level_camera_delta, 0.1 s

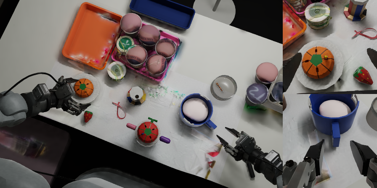R 286 1235 111, -51 65 56, 74 0 67, 42. L -202 1217 252, 58 76 31, 47 0 -88, 95. Camera 1317, 0 98 20, 100 0 0

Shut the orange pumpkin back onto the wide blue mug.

R500500500500500500500 L487506505499498501501
